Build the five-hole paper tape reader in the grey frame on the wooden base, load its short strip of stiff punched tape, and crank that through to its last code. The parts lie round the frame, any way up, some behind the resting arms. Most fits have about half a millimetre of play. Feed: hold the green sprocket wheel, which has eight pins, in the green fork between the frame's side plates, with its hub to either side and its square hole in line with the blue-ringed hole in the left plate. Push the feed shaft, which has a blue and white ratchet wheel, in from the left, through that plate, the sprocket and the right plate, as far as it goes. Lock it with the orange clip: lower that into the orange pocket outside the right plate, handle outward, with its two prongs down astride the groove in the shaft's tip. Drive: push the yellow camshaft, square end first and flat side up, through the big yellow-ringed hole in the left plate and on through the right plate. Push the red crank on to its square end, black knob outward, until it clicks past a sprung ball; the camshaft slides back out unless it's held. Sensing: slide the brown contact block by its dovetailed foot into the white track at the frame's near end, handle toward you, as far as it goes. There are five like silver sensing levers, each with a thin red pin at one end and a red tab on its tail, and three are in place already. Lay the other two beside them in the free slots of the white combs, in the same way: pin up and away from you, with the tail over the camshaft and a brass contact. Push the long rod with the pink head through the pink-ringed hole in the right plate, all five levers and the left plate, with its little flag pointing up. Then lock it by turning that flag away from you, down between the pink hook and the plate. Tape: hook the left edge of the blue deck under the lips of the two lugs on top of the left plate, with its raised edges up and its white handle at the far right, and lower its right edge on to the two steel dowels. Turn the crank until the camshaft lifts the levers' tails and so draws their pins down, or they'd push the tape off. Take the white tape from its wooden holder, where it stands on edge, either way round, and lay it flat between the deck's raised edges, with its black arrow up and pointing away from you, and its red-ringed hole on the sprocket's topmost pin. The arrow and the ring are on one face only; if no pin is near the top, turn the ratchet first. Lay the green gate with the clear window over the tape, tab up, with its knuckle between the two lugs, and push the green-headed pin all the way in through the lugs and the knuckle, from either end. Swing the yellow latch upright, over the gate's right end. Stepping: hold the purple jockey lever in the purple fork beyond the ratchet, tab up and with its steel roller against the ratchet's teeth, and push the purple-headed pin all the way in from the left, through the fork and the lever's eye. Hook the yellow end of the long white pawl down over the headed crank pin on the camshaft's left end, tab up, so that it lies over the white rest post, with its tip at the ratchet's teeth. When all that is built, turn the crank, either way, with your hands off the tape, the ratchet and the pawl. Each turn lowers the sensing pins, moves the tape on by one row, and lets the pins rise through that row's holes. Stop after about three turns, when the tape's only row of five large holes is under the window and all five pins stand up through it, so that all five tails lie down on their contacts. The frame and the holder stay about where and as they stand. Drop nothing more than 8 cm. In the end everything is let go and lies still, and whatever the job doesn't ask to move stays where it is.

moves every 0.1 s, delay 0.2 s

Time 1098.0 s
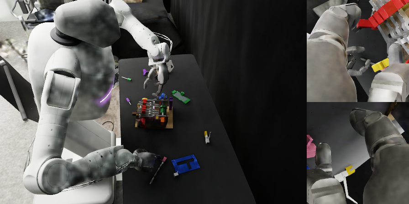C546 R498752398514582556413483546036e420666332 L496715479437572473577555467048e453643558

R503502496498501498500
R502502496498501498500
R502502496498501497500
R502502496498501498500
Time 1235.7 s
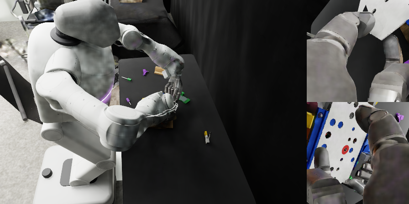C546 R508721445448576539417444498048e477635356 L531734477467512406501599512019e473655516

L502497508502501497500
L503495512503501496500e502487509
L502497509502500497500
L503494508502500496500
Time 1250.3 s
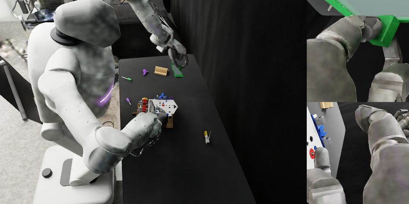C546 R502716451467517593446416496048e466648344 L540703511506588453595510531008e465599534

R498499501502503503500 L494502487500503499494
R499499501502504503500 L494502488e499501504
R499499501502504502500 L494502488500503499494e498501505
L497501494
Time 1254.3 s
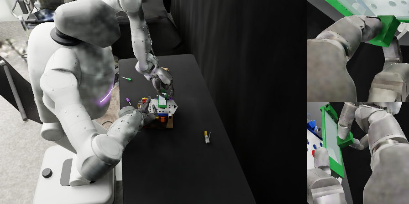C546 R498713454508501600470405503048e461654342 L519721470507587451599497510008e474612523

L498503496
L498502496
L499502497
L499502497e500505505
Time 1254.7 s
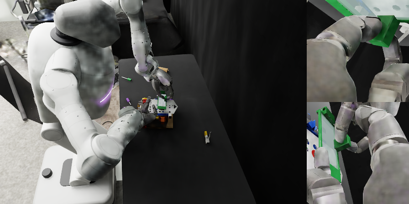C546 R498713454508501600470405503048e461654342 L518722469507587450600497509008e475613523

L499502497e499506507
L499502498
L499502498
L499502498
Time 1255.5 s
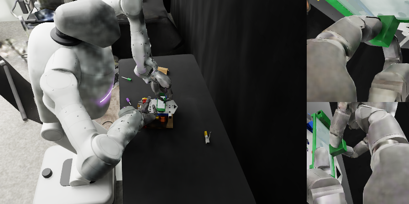C546 R498713454508501600470405503048e461654342 L517724466508586450600496509008e475616524

hold
hold
hold
hold
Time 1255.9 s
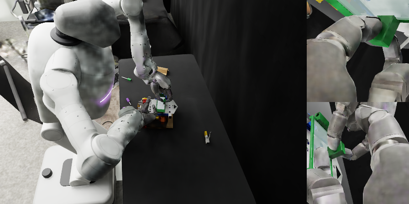C546 R498713454508501600470405503048e461654342 L516724465508586450600496508008e475617525

hold
L499500499499499499494
L498500497498497497494
L498501497499497498494
L499501498
Le499503505
Le499503506
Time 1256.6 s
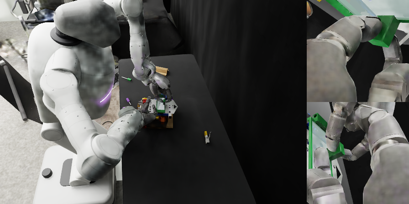C546 R498713454508501600470405503048e461654342 L516725465511586449599494511008e475618525

hold
hold
hold
L500501500
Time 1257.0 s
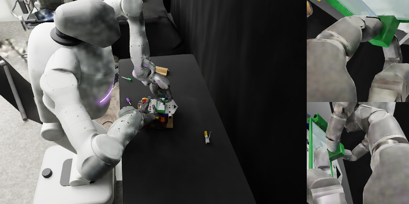C546 R498713454508501600470405503048e461654342 L516725465511585449599494512008e475619526

hold
L500502500
L500502500e498506508
L500502500e497507510
L500502502
L500502500
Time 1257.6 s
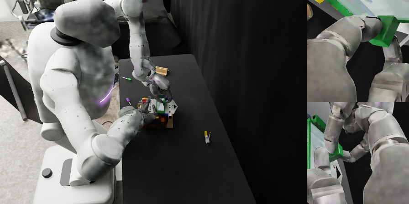C546 R498713454508501600470405503048e461654342 L516726465511586449599494511008e474621528

hold
L499502500e497507509
L500502500e497508511
L500502502
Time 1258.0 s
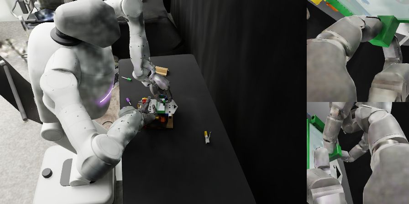C546 R498713454508501600470405503048e461654342 L516726464511585449599493511008e474622529

hold
hold
hold
L500501500
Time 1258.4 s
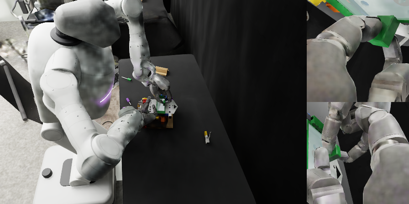C546 R498713454508501600470405503048e461654342 L516727465512585449599494512008e473624532

L500502500
L500503499
L500503499e497508508
L499502500e496509511
L500502502
L500502500
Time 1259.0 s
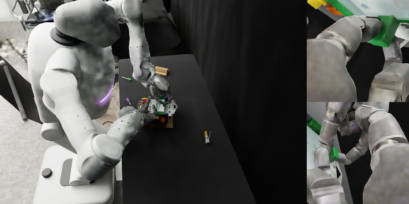C546 R498713454508501600470405503048e461654342 L516727464511585449599493511008e473625533

L500502500
L500502500e496508509
L499502499e495510511
L500502501
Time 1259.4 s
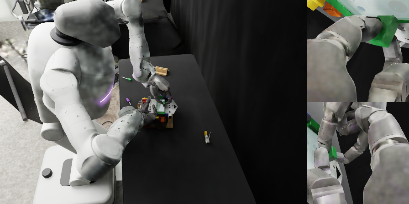C546 R498713454508501600470405503048e461654342 L516728464511585449599493511008e472627535

L500500500
hold
hold
hold
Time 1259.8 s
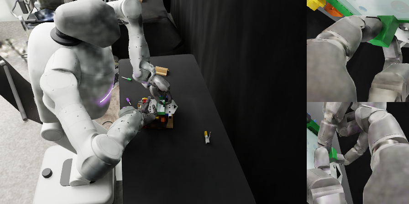C546 R498713454508501600470405503048e461654342 L516728464511585449599493511008e471629537

hold
L500500501
L500500502
Le495506510
Le495507509
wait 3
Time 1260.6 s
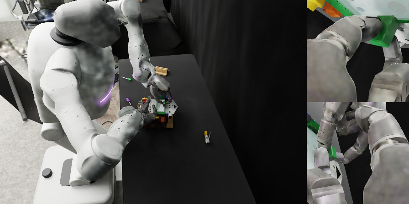C546 R498713454508501600470405503048e461654342 L516728465511586450599494512008e470631540

hold
L500500499
L500501500
Le496508507
L500501499e495509508
L500502501
L500500500
hold
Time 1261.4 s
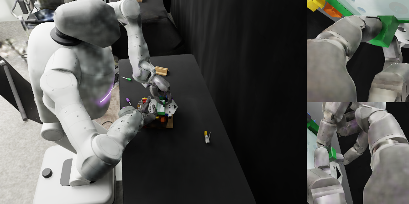C546 R498713454508501600470405503048e461654342 L516728464512585449599493512008e469633541

L500500501
hold
L500500501500500500514
L499500502500500500508
L499500502500500500511
L500499502500500500508
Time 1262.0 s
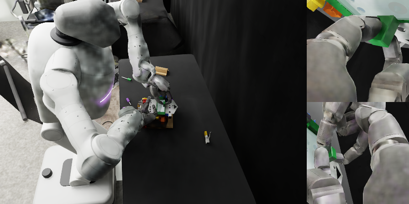C546 R498713454508501600470405503048e461654342 L516729465511585449599494512013e468633542

L500498502500500500505e495503507
L500496502e495503508
L500494504
L500490504
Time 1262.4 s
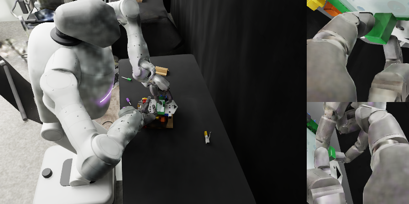C546 R498713454508501600470405503048e461654342 L516728466511585449599494512020e467632544

L501485505
L501482506
L501489504
L501497502
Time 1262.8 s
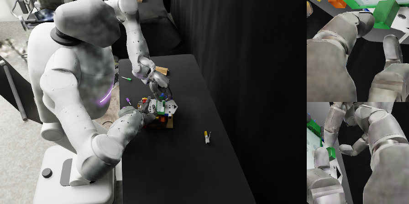C546 R498713454508501600470405503048e461654342 L516722468511585449599494511020e466630546

hold
hold
hold
L497500505499499501515
L493500510497497502515
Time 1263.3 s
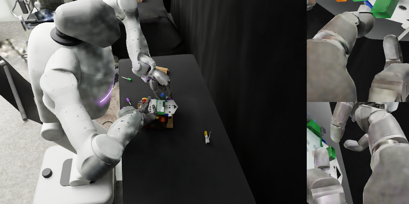C546 R498713454508501600470405503048e461654342 L516721468511585449599493511020e464628548

L492501512496496502508
L492501511497497503500
L492500511497497503500
L492500511497496502500
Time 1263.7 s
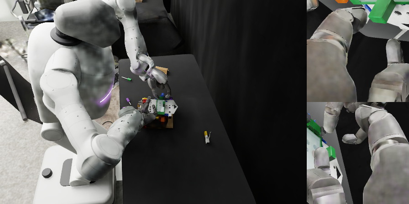C546 R498713454508501600470405503048e461654342 L512721472511584446599498516034e461629552

L493501511497496502500
L493501511497497502500e487506513
L492501511497497502500e486506513
L491502512498497503500
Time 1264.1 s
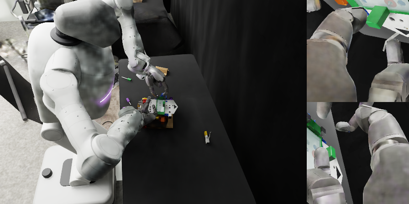C546 R498713454508501600470405503048e461654342 L510721476511582443598501520035e458629555

L492502511498496503500
L492502511497496502500
L492502511497497502500
L492502512498496502500
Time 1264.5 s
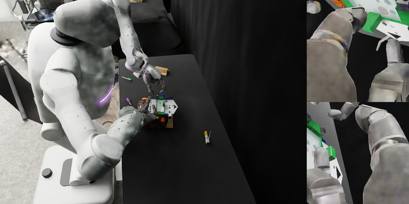C546 R498713454508501600470405503048e461654342 L506722481511580441597505525035e453630560

L494501508498497502500
L495501508498497502500e488505508
L493502510498497502500e486505509
L491504512499497502500
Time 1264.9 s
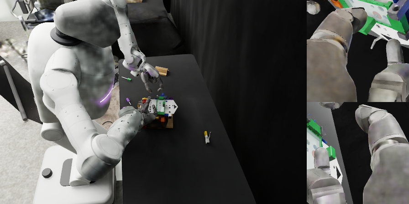C546 R498713454508501600470405503048e461654342 L503722486511578438595510530035e448631564

L491503511499496501500
L492502511498496501500
L492502511498497502500
L492502511498496502500
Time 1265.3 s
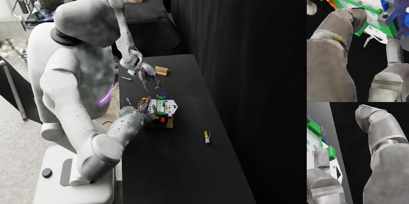C546 R498713454508501600470405503048e461654342 L499724491513577437593512534035e443632567

L494502508499497502500
L494502508499497502500
L493503510499497501500e486503506
L492503511499497501500e485504507
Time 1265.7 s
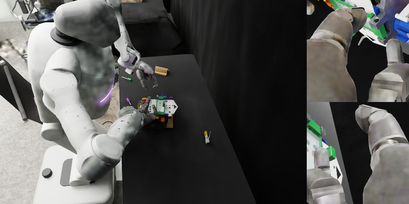C546 R498713454508501600470405503048e461654342 L496724494513576436591516538035e438632569

L491504511499496502500
L492503511499496502500
L492503511499497502500
L492503511499497502500
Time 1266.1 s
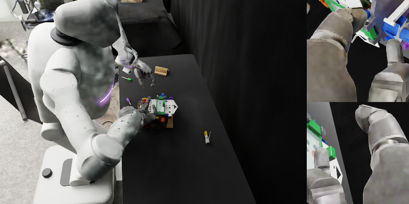C546 R498713454508501600470405503048e461654342 L493726499515575436589518542035e434633571

L494502508499497501500
L494502508499497501500
L493503510499497502500
L492504511500496502500
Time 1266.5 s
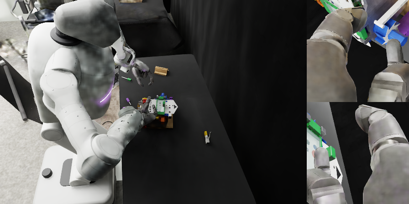C546 R498713454508501600470405503048e461654342 L490727503516575436586521546035e429632573

L492504511500496501500
L492503511500497501500
L492503511500497502500
L492503511499496502500
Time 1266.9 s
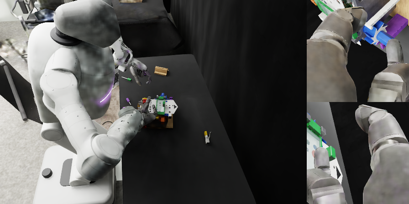C546 R498713454508501600470405503048e461654342 L486728508518575436583523550035e425632574

L494503508499497501500
L494503508500498501500
L493504510501497501500
L492504511501497501500
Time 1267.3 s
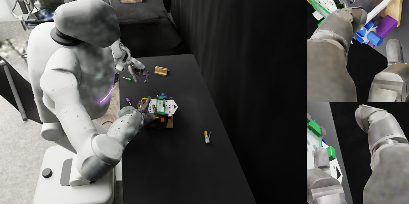C546 R498713454508501600470405503048e461654342 L483729512518575437581525553035e422631575

L492504511500497502500
L492504510500497502500
L492504511501497501500
L492504511501497501500
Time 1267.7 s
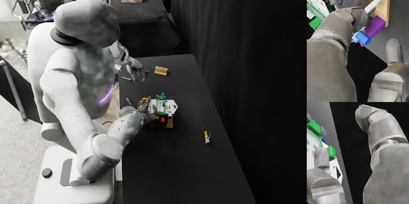C546 R498713454508501600470405503048e461654342 L480731516519576438578527557035e418631575

L494503508
L495503508500498501500
L493504510501497501500
L492504511501497501500
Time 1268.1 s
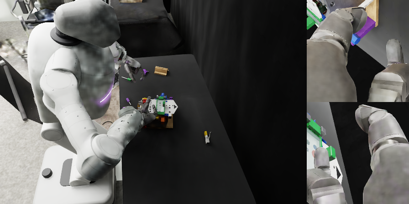C546 R498713454508501600470405503048e461654342 L477733520520577439575527560035e415630576

L492504511501497501500
L492505510501497502500
L492505510501497502500
L492504511501497501500
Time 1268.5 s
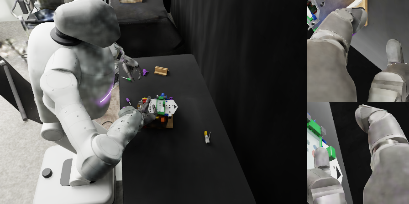C546 R498713454508501600470405503048e461654342 L473735525521578441572528564035e413630576

L494503509
L495504509501498501500
L493505510502498502500
L492505511502497502500
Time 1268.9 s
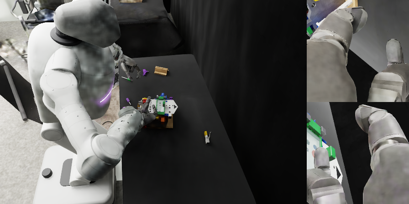C546 R498713454508501600470405503048e461654342 L471736528522579443569528566035e411629576

L492505511
L492505511501498501500
L492505511502497502500
L493505511502497501500
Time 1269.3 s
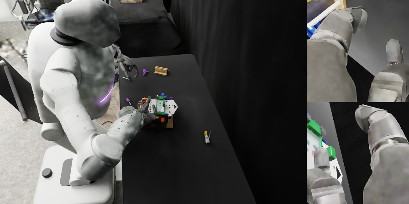C546 R498713454508501600470405503048e461654342 L467738533522581446567528569035e409629576

L495504508
L494504508501499501500
L493505510502498502500
L492505510502498502500
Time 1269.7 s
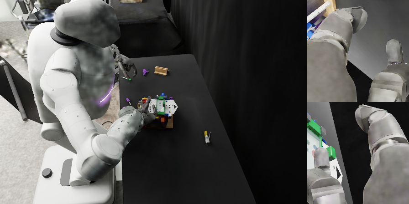C546 R498713454508501600470405503048e461654342 L465740536522582448565528571035e408629576

L492505510502499501500
L493506511502499501500
L493505510502498501500
L493505509502498501500
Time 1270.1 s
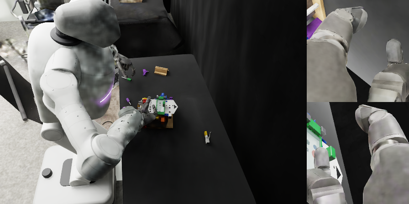C546 R498713454508501600470405503048e461654342 L461743541521585451562527574035e407629576

L494505508
L495504507501499501500
L495504507502499501500
L495504507
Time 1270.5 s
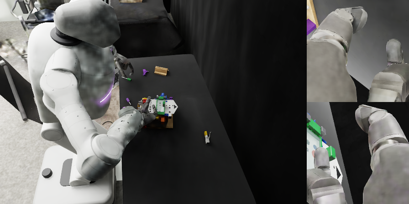C546 R498713454508501600470405503048e461654342 L459745545521586453560526575035e406629576

L496504506501499501500
L496504506
L496503505501499501500
L497503504
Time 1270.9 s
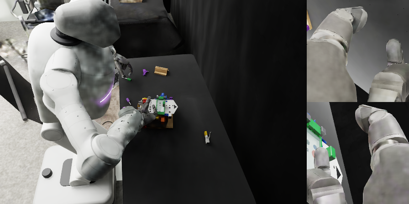C546 R498713454508501600470405503048e461654342 L457746547520587455559526577035e407629576

L498503504502500500500
L498502504
L498502503
L498502503
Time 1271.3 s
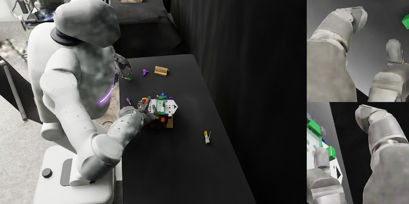C546 R498713454508501600470405503048e461654342 L456747549520588457558525578035e407629576

L498502503501499501500
L498502502
L498501502
L498501502e495501500
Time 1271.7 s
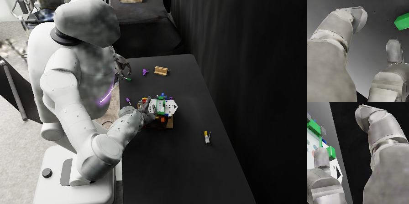C546 R498713454508501600470405503048e461654342 L455748550520589458557524578035e407629576

L498502503
L494503503
L498502503501500501500
L498502503
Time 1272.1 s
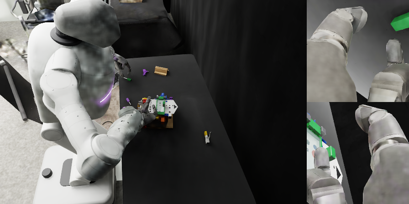C546 R498713454508501600470405503048e461654342 L454749551520589458558524578035e406630576

L498502502
L499501501
hold
hold
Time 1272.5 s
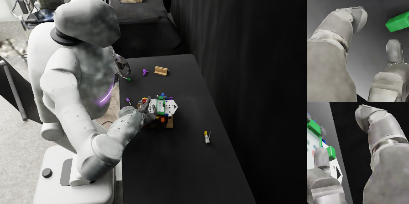C546 R498713454508501600470405503048e461654342 L453749552519589459557524578035e407630576

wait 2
L504504501504500498500
L507507502508500497500
L508507500508501497500
L507506500507501497500
L505505499505501498500
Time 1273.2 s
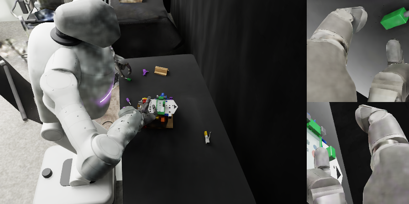C546 R498713454508501600470405503048e461654342 L456752553522592467558515580035e411633576

L505505499503499498500
L505505500503497497500
L503505500503497497500
L497507501503497499500
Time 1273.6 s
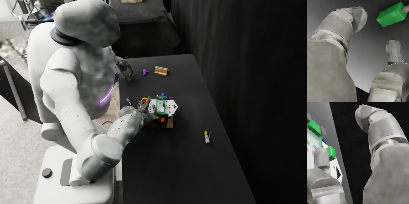C546 R498713454508501600470405503048e461654342 L460753553528592473557507582035e413637576

L498506500502497499500
L498505499502497499500
L499505500502498499500
L499504500501498499500
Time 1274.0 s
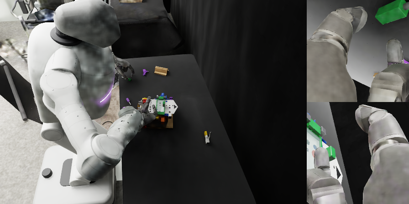C546 R498713454508501600470405503048e461654342 L460755553532592479553502585035e408642575

L499504499
L499505499
L502503499501500499500
L502503499
